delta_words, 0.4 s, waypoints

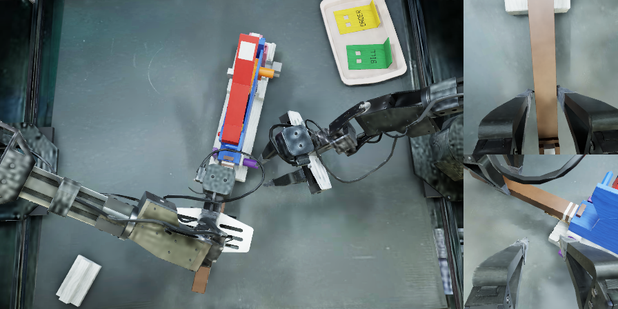R 57 785 159, -76 57 -30, -35 3 94, 31. L -39 816 71, 8 95 29, 97 -2 -23, 23. Camera 874, -1 97 24, 100 1 0

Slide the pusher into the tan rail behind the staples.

R right 0 close 1 L right 1 down 2 away 7 tipaway 0 close 23
